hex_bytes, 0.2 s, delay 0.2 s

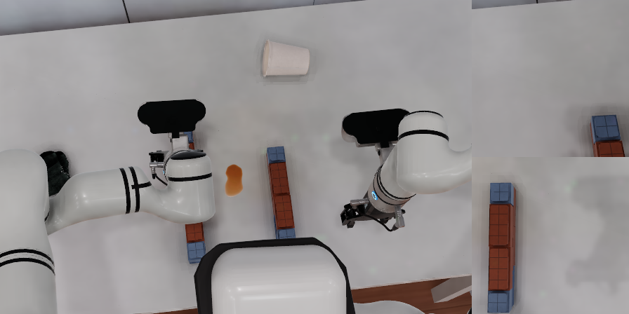R 214 1009 272, 0 100 0, 99 0 14, 46. L -110 1063 404, -16 88 45, 99 12 11, 47. Camera 1162, 0 94 35, 100 0 0

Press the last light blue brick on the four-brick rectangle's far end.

8008008008008008003A173577C6DC7E67807FD39A
